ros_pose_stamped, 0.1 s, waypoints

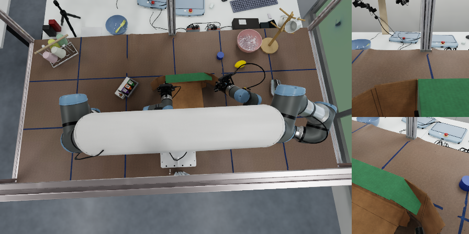R 421 -295 229, 60 29 -75, 45 -89 1, 0. L 471 66 160, 86 2 -50, 2 -100 -1, 4. Camera -148 13 1628, 24 0 -97, -5 -100 -1
right_pose: {position: {x: 0.4207, y: -0.2945, z: 0.2285}, orientation: {x: -0.909, y: -0.218, z: -0.348, w: 0.077}}
right_gripper: {position: 0.0000}
left_pose: {position: {x: 0.4708, y: 0.0662, z: 0.1601}, orientation: {x: -0.867, y: -0.007, z: -0.498, w: 0.007}}
left_gripper: {position: 0.0037}

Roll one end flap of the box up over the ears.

right_pose: {position: {x: 0.4615, y: -0.2690, z: 0.2104}, orientation: {x: -0.860, y: -0.334, z: -0.362, w: 0.129}}
right_gripper: {position: 0.0001}
left_pose: {position: {x: 0.4709, y: 0.0662, z: 0.1602}, orientation: {x: -0.866, y: -0.008, z: -0.500, w: 0.006}}
left_gripper: {position: 0.0002}
